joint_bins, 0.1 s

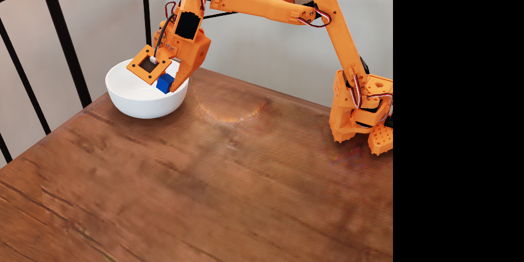R joints 63 29 -38 81 -28, 265 125 100, 27 12 -96, -96 11 -26, 18. Camera -97 634 485, 41 -68 -61, -86 -52 0

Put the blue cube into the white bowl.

135 133 126 117 136 0
